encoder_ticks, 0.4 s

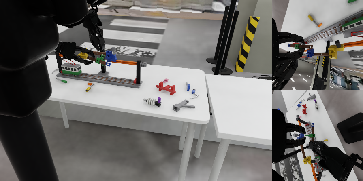R joints -110 -27 121 -103 0 8 70, 500 -82 244, 24 -10 -97, 42 91 0, 15. L joints -10 25 -40 -115 124 -12 45, 495 -33 182, 63 -57 -52, 49 -22 84, 18. Camera -420 -484 559, 84 19 -50, 22 -98 1
799,1737,3423,879,2046,2141,2842,15,1936,2329,1589,735,3457,1906,2562,18

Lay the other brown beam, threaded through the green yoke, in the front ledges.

792,1654,3413,881,2080,2071,2748,16,1991,2326,1588,704,3395,1863,2485,0
